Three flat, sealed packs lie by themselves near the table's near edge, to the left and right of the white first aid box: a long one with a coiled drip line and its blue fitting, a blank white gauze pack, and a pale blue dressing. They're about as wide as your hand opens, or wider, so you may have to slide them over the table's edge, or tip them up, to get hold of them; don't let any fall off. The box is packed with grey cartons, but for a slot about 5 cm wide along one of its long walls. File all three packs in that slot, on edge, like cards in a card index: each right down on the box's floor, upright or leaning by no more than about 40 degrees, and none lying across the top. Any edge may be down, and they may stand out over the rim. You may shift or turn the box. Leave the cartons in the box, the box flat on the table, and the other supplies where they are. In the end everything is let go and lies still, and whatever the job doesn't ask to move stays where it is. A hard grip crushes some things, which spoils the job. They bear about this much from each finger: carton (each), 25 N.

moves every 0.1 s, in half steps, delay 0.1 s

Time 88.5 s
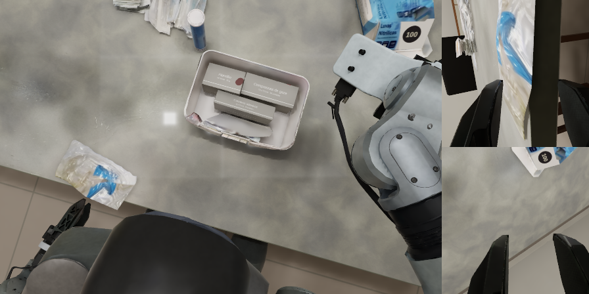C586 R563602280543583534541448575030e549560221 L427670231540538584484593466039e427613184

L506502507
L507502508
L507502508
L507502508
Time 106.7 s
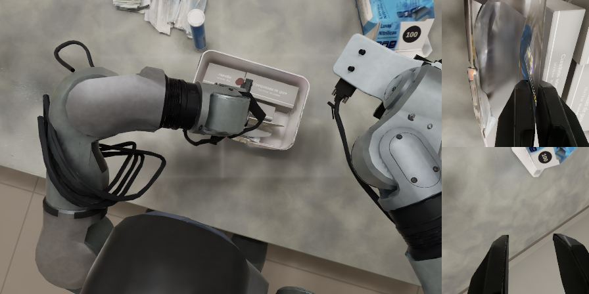C586 R563602280543583534541448575030e549560221 L505648274509599512525486596003e468579266

L499514490
L498516488
L498516488
L498516488
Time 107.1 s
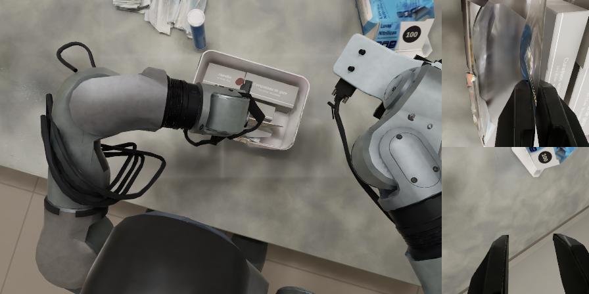C586 R563602280543583534541448575030e549560221 L505650274509599512525486596003e468581267

L500512487
L500508487
L500506487
L499504490
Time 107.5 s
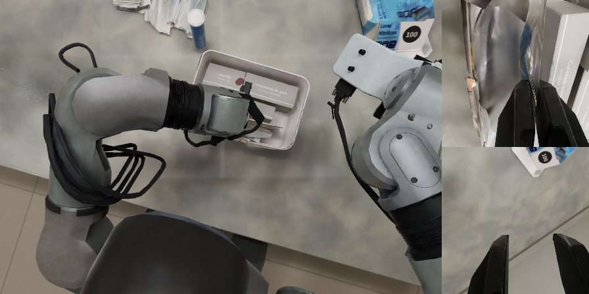C586 R563602280543583534541448575030e549560221 L505651274509599512525486596003e468581267

L499504490
L500504492
L500502494
L501500496
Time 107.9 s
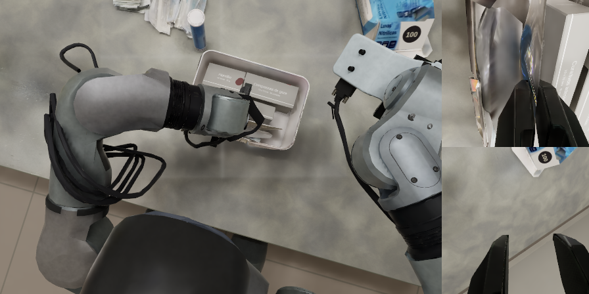C586 R563602280543583534541448575030e549560221 L505652273508599511526487596003e469582267

hold
hold
hold
hold
L502498501499500498514
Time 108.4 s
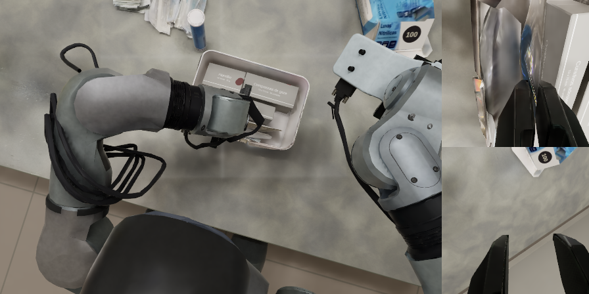C586 R563602280543583534541448575030e549560221 L505652273508599511526488596003e469582267

L501498504499500498510
L502494506502500499506
L500492508
L500476506
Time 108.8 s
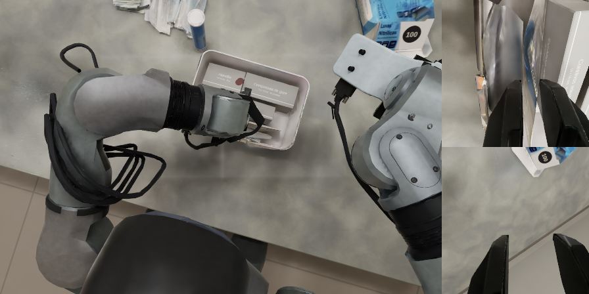C586 R563602280543583534541448575030e549560221 L505652272509599510526488596013e469581267

L497464503
L496452499
L492450494
L464444506506494505527
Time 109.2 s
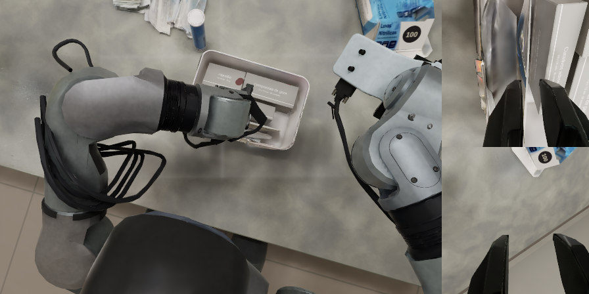C586 R563602280543583534541448575030e549560221 L505645273509599512527486595013e467577265

L433442520513488509527
L412442526518486511516
L409446523520488513500
L407446525521486515500
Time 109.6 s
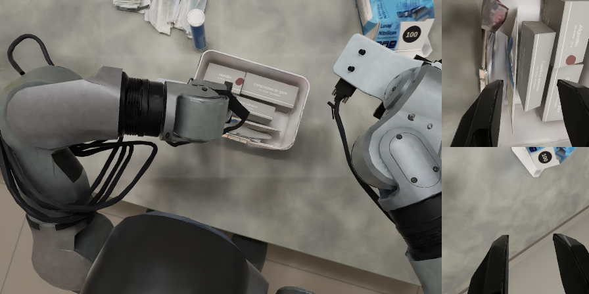C586 R563602280543583534541448575030e549560221 L495634276506598520521479596039e459570262

L406446528521486515500
L406446528519486515500
L405444532521486515500
L438466523514490512500e467480472
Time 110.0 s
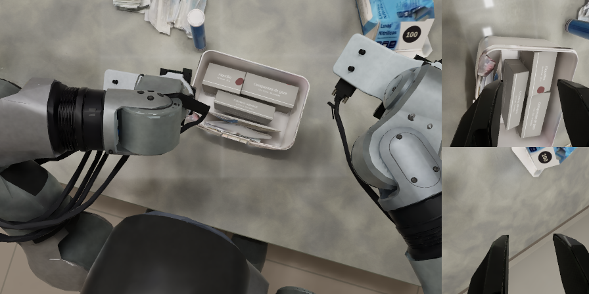C586 R563602280543583534541448575030e549560221 L480623280498595531515469594039e449565258

L467488514509494508500e489488484
L489504505
L494506502
L495504504
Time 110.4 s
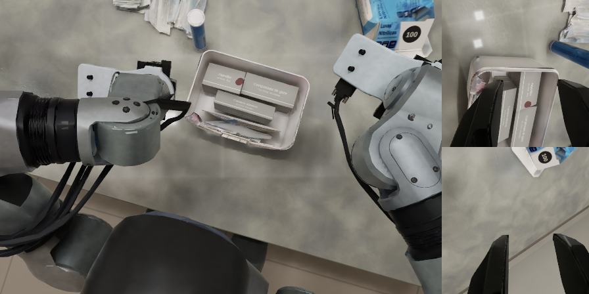C586 R563602280543583534541448575030e549560221 L475620282493593536514465593039e445562254

L495502504
L497502503
hold
hold
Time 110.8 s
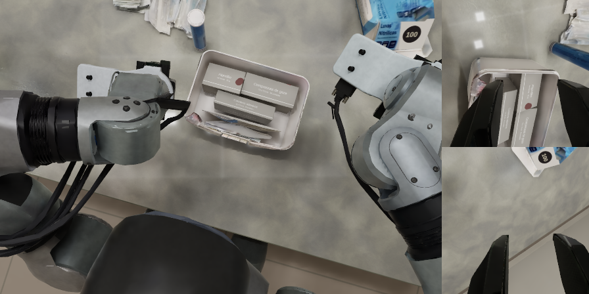C586 R563602280543583534541448575030e549560221 L474620282493593536513465593039e445563255

hold
hold
hold
hold
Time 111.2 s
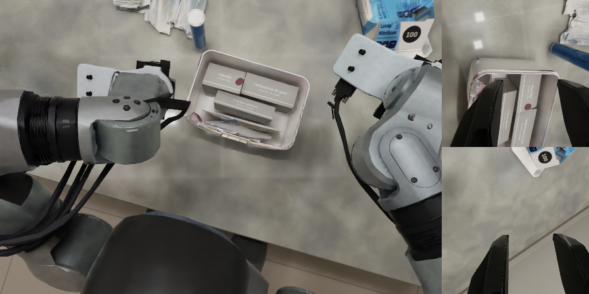C586 R563602280543583534541448575030e549560221 L474620282493593536513465593039e445563255

hold
hold
hold
hold
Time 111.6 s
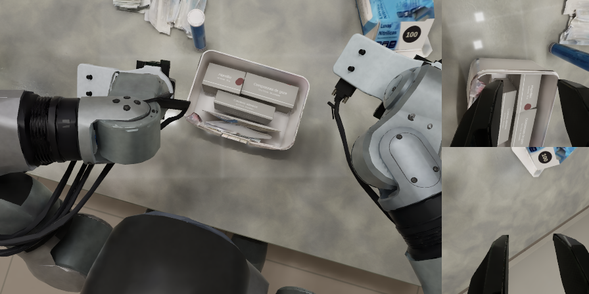C586 R563602280543583534541448575030e549560221 L474620282493593536513465593039e445563255

hold
hold
hold
hold
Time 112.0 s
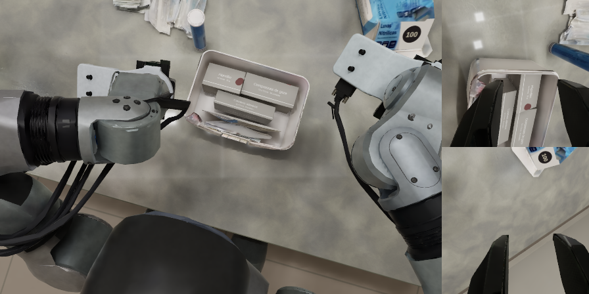C586 R563602280543583534541448575030e549560221 L474620282493593536513465593039e445563255

done
